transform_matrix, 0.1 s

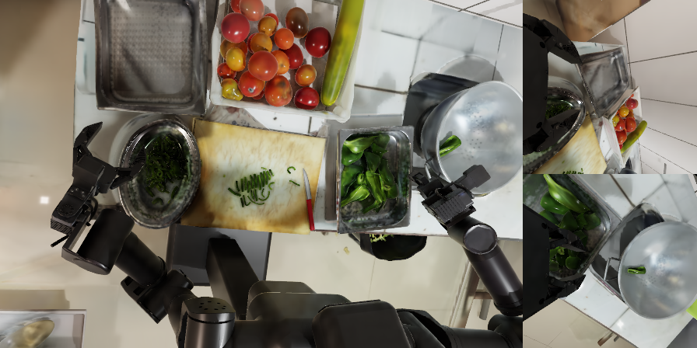R 330 -442 250, 9 -33 -94, -71 -68 17, 59. L 370 443 272, 75 -32 -59, -38 -92 2, 103. Camera 385 339 1195, -8 -26 -96, 14 -96 25
right matrix: 0.699 -0.709 0.093 0.330 -0.651 -0.684 -0.327 -0.442 0.296 0.169 -0.940 0.250; gripper: 0.059
left matrix: 0.546 -0.380 0.746 0.370 -0.210 -0.925 -0.318 0.443 0.811 0.017 -0.585 0.272; gripper: 0.103

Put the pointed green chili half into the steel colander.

right matrix: 0.712 -0.698 0.081 0.321 -0.644 -0.694 -0.321 -0.413 0.280 0.176 -0.944 0.244; gripper: 0.058
